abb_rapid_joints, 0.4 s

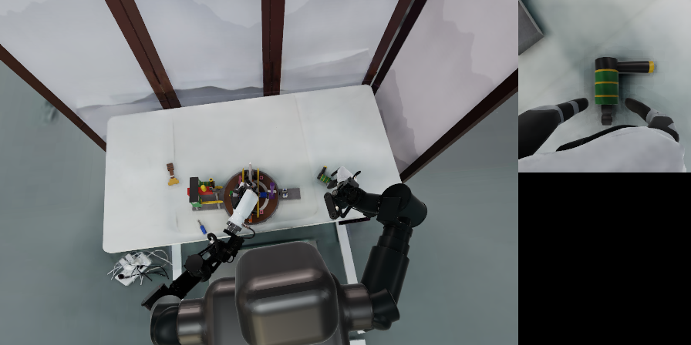R joints 81 -28 -37 82 -4 -42 -26, 451 -279 32, 19 47 -86, 81 -57 -14, 37, tips -31 127 185, -37 179 193, -34 130 137, -57 133 135, -75 133 133. L joints -11 6 -41 -93 -130 -11 15, 422 65 154, 87 22 -45, 30 -95 12, 27, tips 47 128 182, 54 171 190, 48 129 136, 70 130 131, 89 132 128. Camera 40 19 1244, 36 -2 -93, -8 -100 -2
T_ROB_R: MoveAbsJ [80.8,-28.3,-37.0,81.9,-4.2,-41.7,-25.8], vmax, fine, tool0;
T_ROB_R: g_MoveTo 37.0;
T_ROB_R: Set_thumb [-31.5,127.0,185.2];
T_ROB_R: Set_index [-36.7,178.6,192.8];
T_ROB_R: Set_middle [-34.4,130.3,137.1];
T_ROB_R: Set_ring [-57.1,132.6,135.4];
T_ROB_R: Set_little [-75.4,132.6,133.3];
T_ROB_L: MoveAbsJ [-11.5,6.0,-41.2,-92.9,-129.9,-11.2,15.4], vmax, fine, tool0;
T_ROB_L: g_MoveTo 26.9;
T_ROB_L: Set_thumb [47.3,128.4,181.6];
T_ROB_L: Set_index [54.0,170.9,189.7];
T_ROB_L: Set_middle [47.9,129.1,135.6];
T_ROB_L: Set_ring [69.6,130.2,131.1];
T_ROB_L: Set_little [88.6,132.1,128.1];

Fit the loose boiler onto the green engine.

T_ROB_R: MoveAbsJ [80.5,-27.9,-36.7,81.3,-3.9,-41.8,-25.5], vmax, fine, tool0;
T_ROB_R: g_MoveTo 42.3;
T_ROB_R: Set_thumb [-31.4,127.3,185.1];
T_ROB_R: Set_index [-36.6,178.3,192.8];
T_ROB_L: g_MoveTo 30.1;
T_ROB_L: Set_thumb [47.3,128.5,181.5];
T_ROB_L: Set_index [54.0,170.5,189.6];
T_ROB_L: Set_ring [69.5,130.2,130.9];
